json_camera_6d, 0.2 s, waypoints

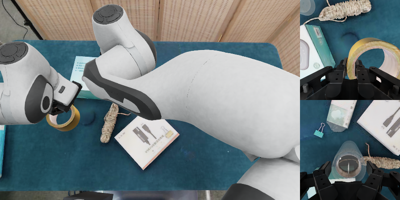R -98 -71 735, -2 37 93, -12 92 -36, 70. L -298 17 713, -2 36 93, -39 86 -34, 14. Camera 835, 2 -36 -93
{"right": {"position": [-0.098, -0.071, 0.735], "rotation": [0.993, 0.117, -0.030, -0.120, 0.923, -0.365], "gripper": 0.070}, "left": {"position": [-0.298, 0.017, 0.713], "rotation": [0.921, 0.371, -0.123, -0.390, 0.856, -0.339], "gripper": 0.014}}

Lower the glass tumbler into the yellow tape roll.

{"right": {"position": [-0.098, -0.071, 0.735], "rotation": [0.993, 0.117, -0.030, -0.120, 0.923, -0.365], "gripper": 0.029}, "left": {"position": [-0.298, 0.017, 0.713], "rotation": [0.921, 0.370, -0.123, -0.390, 0.857, -0.338], "gripper": 0.000}}
